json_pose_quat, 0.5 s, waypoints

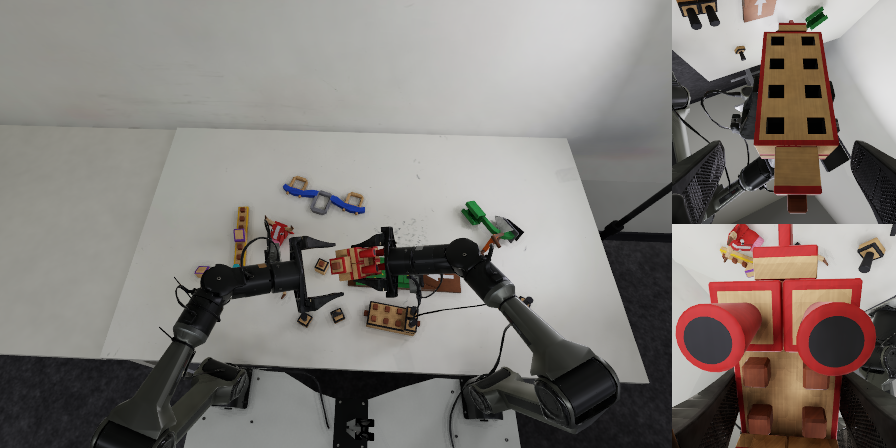R 230 3 258, 13 87 -48, -91 -10 -41, 65. L 194 59 303, 30 -90 -32, 91 17 37, 91. Camera -81 34 996, 48 3 -88, 4 -100 -1
{"right": {"position": [0.230, 0.003, 0.258], "rotation": [0.454, -0.705, 0.495, 0.229], "gripper": 0.065}, "left": {"position": [0.194, 0.059, 0.303], "rotation": [0.531, 0.597, 0.552, -0.238], "gripper": 0.091}}

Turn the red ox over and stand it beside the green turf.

{"right": {"position": [0.230, 0.003, 0.257], "gripper": 0.025}, "left": {"position": [0.212, 0.026, 0.289], "rotation": [0.531, 0.597, 0.555, -0.233]}}
